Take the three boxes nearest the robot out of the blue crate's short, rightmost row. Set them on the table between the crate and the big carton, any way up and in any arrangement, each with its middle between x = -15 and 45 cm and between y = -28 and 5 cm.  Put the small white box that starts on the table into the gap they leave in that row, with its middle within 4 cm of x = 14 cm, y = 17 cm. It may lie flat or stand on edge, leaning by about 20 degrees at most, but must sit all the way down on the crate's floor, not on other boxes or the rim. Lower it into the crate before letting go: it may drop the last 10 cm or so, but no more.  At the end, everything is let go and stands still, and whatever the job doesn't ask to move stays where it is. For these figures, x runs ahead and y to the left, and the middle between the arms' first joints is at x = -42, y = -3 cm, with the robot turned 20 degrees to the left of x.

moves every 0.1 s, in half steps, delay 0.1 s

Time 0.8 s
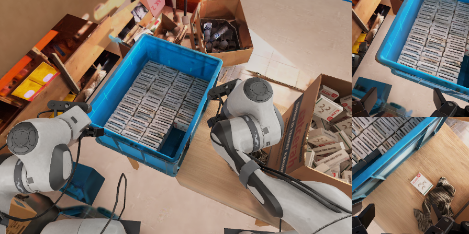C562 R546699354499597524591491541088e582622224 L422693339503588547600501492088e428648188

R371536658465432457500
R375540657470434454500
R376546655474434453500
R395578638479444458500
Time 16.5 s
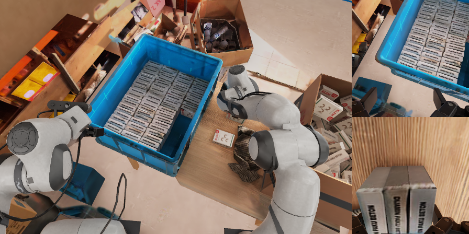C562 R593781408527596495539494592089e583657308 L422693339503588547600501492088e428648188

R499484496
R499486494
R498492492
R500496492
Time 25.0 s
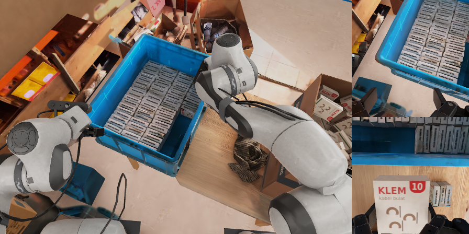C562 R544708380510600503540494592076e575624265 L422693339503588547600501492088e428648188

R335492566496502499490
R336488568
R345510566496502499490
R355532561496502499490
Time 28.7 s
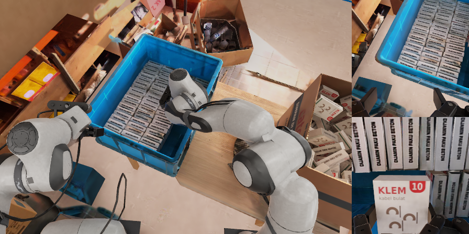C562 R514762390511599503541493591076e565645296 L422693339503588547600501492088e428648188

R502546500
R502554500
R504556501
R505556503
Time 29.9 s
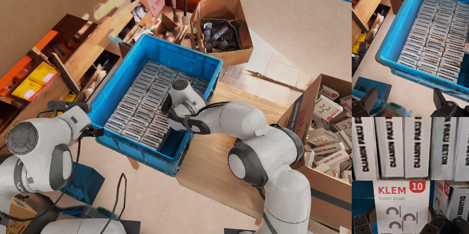C562 R514779389509600501540496592076e564652302 L422693339503588547600501492088e428648188

R503502505503504495490
R503502505503504495490
R503502503503504495490
hold
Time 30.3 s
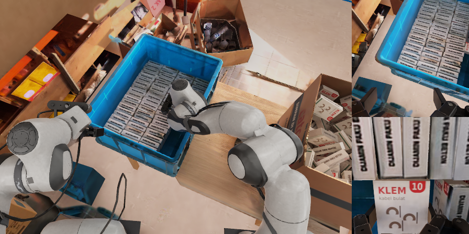C562 R515779390510600502541495591076e564652302 L422693339503588547600501492088e428648188

hold
hold
R501498504
hold
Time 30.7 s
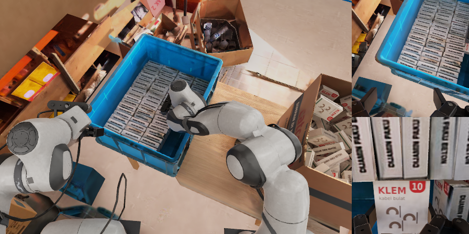C562 R515779390511599502541493591076e563652301 L422693339503588547600501492088e428648188

hold
hold
hold
hold
R500500498500498500514
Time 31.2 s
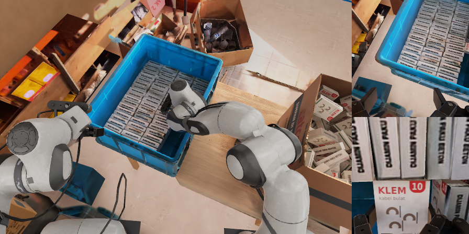C562 R515779390511599503542493591076e563652301 L422693339503588547600501492088e428648188

R500500498500498500513
R500498498500498500513
R500496498500500500507
R499468496
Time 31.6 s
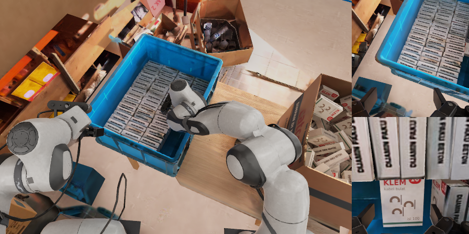C562 R515779390511599503541493591089e563652301 L422693339503588547600501492088e428648188

R498440492
R498394490
R498358484
R497326480
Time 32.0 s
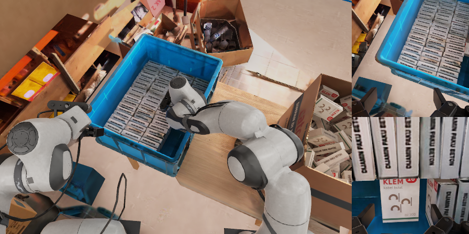C562 R514771392511599505541491591089e563649299 L422693339503588547600501492088e428648188

R499308478494498501500
R500322475492498502500
R500342475493498504500
R500386475491498504500
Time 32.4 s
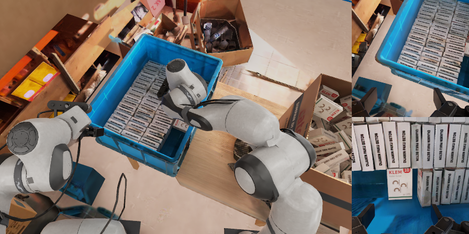C562 R513744392513599506542489590089e565641291 L422693339503588547600501492088e428648188

R500422477491498504500
R501462479491498504500
R499486482491498504500
R499498482491496504500
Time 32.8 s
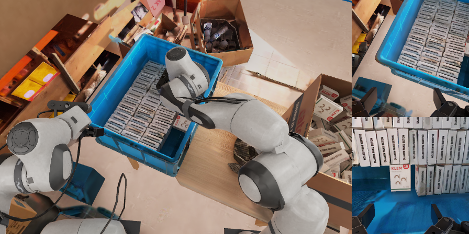C562 R513731392513599507542489590089e565637287 L422693339503588547600501492088e428648188

R499500482491496504500
R499500482491498504500
R499500482491498504500
R499500486493498504500
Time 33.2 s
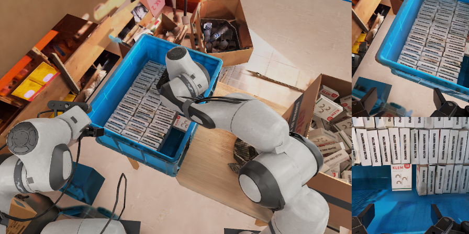C562 R513731391512599505542490590089e565637287 L422693339503588547600501492088e428648188

R500498492
R499498494
hold
hold
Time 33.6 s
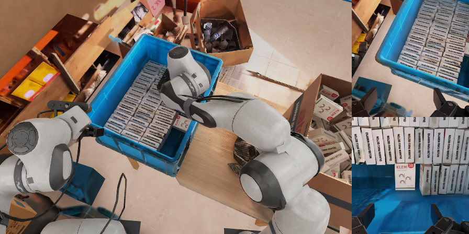C562 R513732390510599502541493591089e566637287 L422693339503588547600501492088e428648188

hold
hold
hold
hold
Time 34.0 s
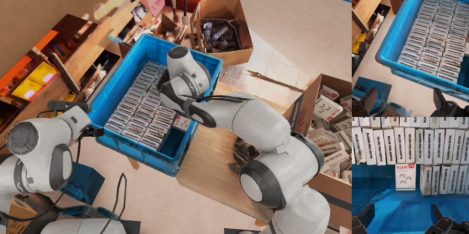C562 R513732389510599502541494591089e566637287 L422693339503588547600501492088e428648188

hold
hold
hold
hold
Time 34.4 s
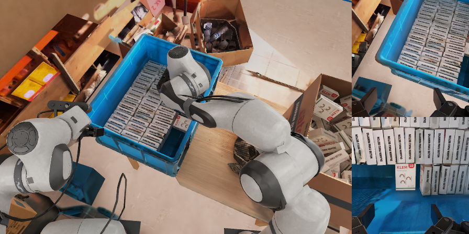C562 R513731389510599502541493591089e566637287 L422693339503588547600501492088e428648188

hold
hold
hold
hold
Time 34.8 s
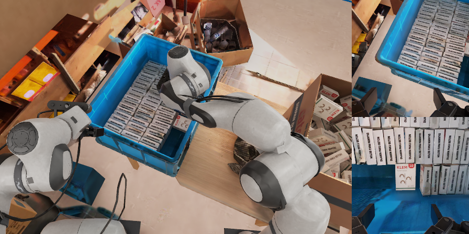C562 R513731389510599502541493591089e566637287 L422693339503588547600501492088e428648188

done
